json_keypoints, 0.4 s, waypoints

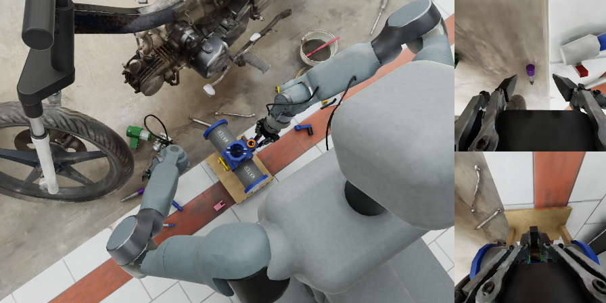R 289 -45 114, -4 41 -91, -100 -5 2, 16. L 385 379 9, 10 48 -87, -99 16 -3, 71. Camera 48 229 1376, 21 -13 -97, -53 -84 0
{"right": {"points": [293.7, -94.0, 223.8, 306.6, -44.1, 113.9, 270.7, -46.1, 114.7]}, "left": {"points": [372.7, 320.5, 113.7, 340.1, 385.9, 8.2, 430.0, 371.2, 10.7]}}

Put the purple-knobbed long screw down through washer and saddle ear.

{"right": {"points": [293.7, -94.0, 223.8, 298.6, -44.6, 114.1, 278.6, -45.7, 114.5]}, "left": {"points": [377.6, 323.3, 115.0, 345.1, 388.8, 9.2, 436.4, 375.2, 13.0]}}
